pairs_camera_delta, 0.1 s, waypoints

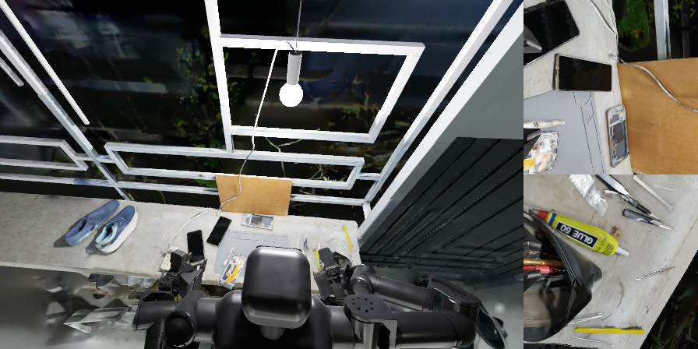R 319 429 1068, 19 10 98, 91 -39 -14, 17. L -278 368 1029, 29 -24 93, 94 25 -23, 70. Camera 1199, 0 -62 -79

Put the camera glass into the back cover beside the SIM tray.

R: position x=-11 y=-15 z=-19 rotation rx=+0.7 ry=-0.8 rz=+0.2 grip=+1 | L: position x=+1 y=+0 z=+0 rotation rx=+0.0 ry=+0.1 rz=-0.2 grip=-1
